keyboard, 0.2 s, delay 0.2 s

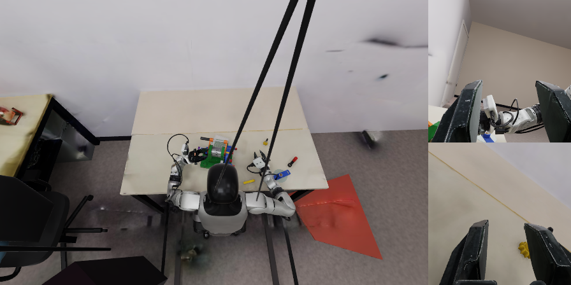R 249 1033 509, -22 14 97, 80 -55 26, 29. L -52 887 436, 86 -51 3, -10 -23 -97, 42. Camera 1119, -1 87 49, 100 1 0

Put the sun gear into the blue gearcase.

R> d11 f2 w10 k5 e5 j4
